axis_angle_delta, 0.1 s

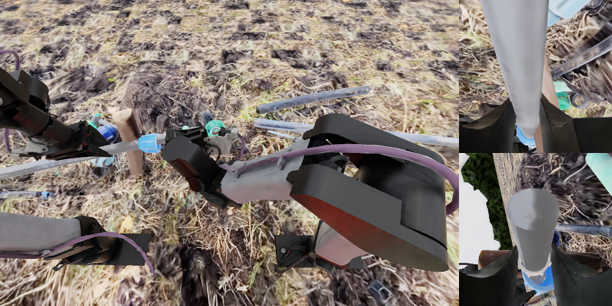R 277 111 383, 89 36 -29, -26 -13 -96, 33. L 239 297 363, 4 -20 -98, 99 16 0, 23. Camera -13 -53 818, 48 1 -88, 1 -100 -1

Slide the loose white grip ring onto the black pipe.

right position: 0.0 0.3 -0.2; rotation: -0.59 0.40 -0.70 0.5; gripper: 2.6
left position: -0.3 -0.1 -0.1; rotation: -0.47 0.33 -0.82 0.8; gripper: 1.2
